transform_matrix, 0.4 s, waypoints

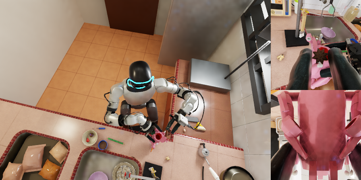R 289 80 242, 59 62 -51, -70 71 5, 62. L 275 148 331, 67 -67 -33, -62 -74 25, 21. Camera 371 -66 1127, -43 5 -90, 12 99 0
right matrix: -0.393 -0.703 0.593 0.289 -0.331 0.710 0.622 0.080 -0.858 0.048 -0.512 0.242; gripper: 0.062
left matrix: 0.411 -0.619 0.669 0.275 -0.034 -0.744 -0.667 0.148 0.911 0.252 -0.327 0.331; gripper: 0.021

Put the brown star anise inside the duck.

right matrix: -0.383 -0.695 0.609 0.293 -0.329 0.718 0.613 0.079 -0.863 0.035 -0.503 0.247; gripper: 0.020
left matrix: 0.397 -0.721 0.568 0.283 -0.167 -0.665 -0.728 0.110 0.902 0.194 -0.385 0.327; gripper: 0.019
